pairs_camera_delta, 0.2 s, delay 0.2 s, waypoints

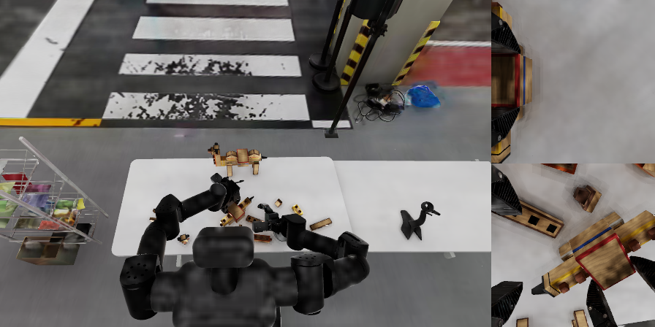R 76 279 1425, -41 -5 91, -3 -100 -7, 79. L -79 239 1438, -2 52 85, 72 -58 38, 63. Camera 1429, 2 -53 -85

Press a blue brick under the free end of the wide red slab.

R: position x=+0 y=-1 z=+0 rotation rx=+0.1 ry=-0.3 rz=-0.2 grip=-1 | L: position x=+1 y=+2 z=+2 rotation rx=+0.3 ry=-0.2 rz=-0.5 grip=-15
